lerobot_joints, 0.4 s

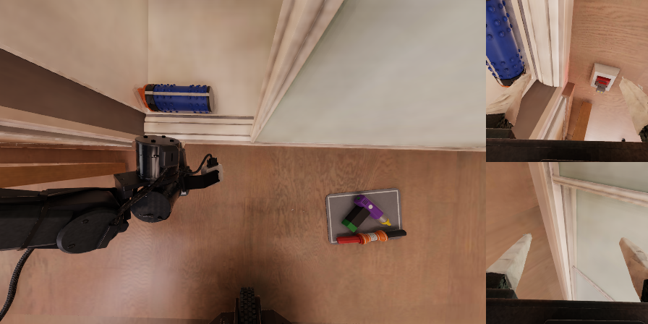R joints -67 158 -120 -66 57 -57, 308 -839 211, 67 -10 -74, 73 -11 68, 100. L joints -37 94 -54 -27 45 78, 342 169 207, 30 12 -95, -95 2 -30, 99. Camera 357 7 605, -3 0 -100, -1 -100 0
{"right_j1.pos": -66.6, "right_j2.pos": 157.8, "right_j3.pos": -119.7, "right_j4.pos": -66.4, "right_j5.pos": 57.2, "right_j6.pos": -56.9, "right_grip.pos": 100, "left_j1.pos": -37.5, "left_j2.pos": 93.7, "left_j3.pos": -53.6, "left_j4.pos": -26.8, "left_j5.pos": 45.0, "left_j6.pos": 78.0, "left_grip.pos": 98}

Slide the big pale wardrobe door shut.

{"right_j1.pos": -66.6, "right_j2.pos": 157.8, "right_j3.pos": -119.7, "right_j4.pos": -66.4, "right_j5.pos": 57.2, "right_j6.pos": -56.9, "right_grip.pos": 100, "left_j1.pos": -38.8, "left_j2.pos": 93.1, "left_j3.pos": -52.2, "left_j4.pos": -25.5, "left_j5.pos": 46.1, "left_j6.pos": 76.4, "left_grip.pos": 100}
